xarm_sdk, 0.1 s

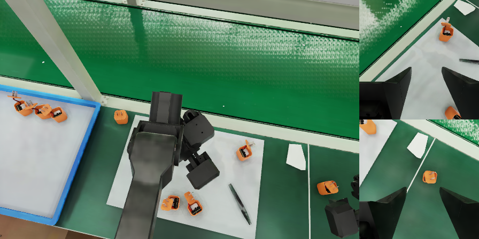R 209 -191 98, 36 5 -93, 14 -99 0, 57. L 383 130 108, 22 -47 -85, -91 -41 0, 53. Camera 218 196 681, 39 -6 -92, -15 -99 0
right.set_servo_cartesian([209.2, -190.7, 97.7, 179.8, -21.3, 7.9])
right.set_gripper_position(566)
left.set_servo_cartesian([383.0, 130.0, 108.4, -179.8, -31.4, -65.9])
left.set_gripper_position(522)

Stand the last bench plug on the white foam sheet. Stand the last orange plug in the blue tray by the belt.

right.set_servo_cartesian([210.3, -209.8, 95.3, 180.0, -22.2, 8.0])
right.set_gripper_position(573)
left.set_servo_cartesian([367.9, 67.5, 100.6, -179.8, -30.2, -74.9])
left.set_gripper_position(519)
